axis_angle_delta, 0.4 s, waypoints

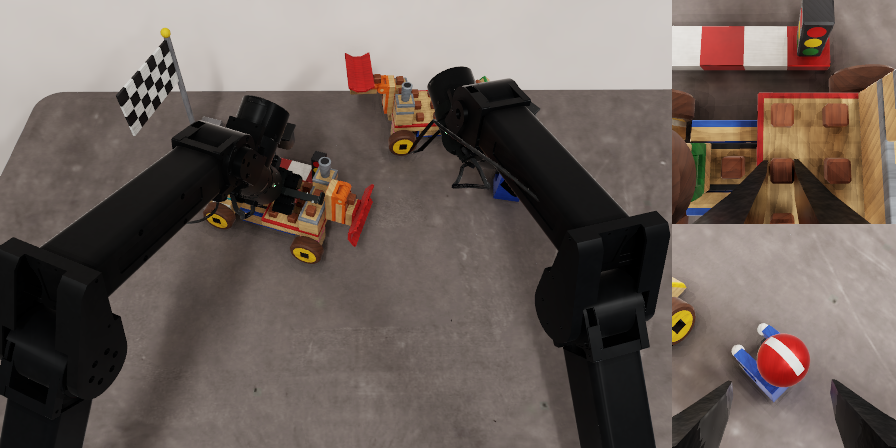R 559 -303 108, 37 -60 -71, -85 -53 0, 58. L 527 61 77, 46 -18 -87, -36 -93 0, 13. Camera 19 -5 714, 58 -3 -81, -4 -100 0

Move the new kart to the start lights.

right position: 0.0 0.0 0.0; rotation: -0.40 0.80 0.45 0.1; gripper: 5.7
left position: -0.1 0.1 -0.8; rotation: 0.36 0.91 0.22 0.9; gripper: 0.0
